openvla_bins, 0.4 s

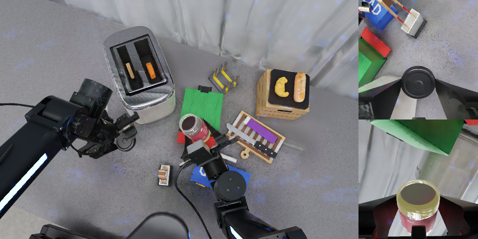R 47 22 647, -38 -85 35, -83 49 27, 57. L -146 59 631, 28 28 92, -85 52 10, 54. Camera 797, 0 -26 -97

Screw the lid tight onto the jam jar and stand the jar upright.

128 128 128 128 128 128 156 181 98 91 125 162 161 39
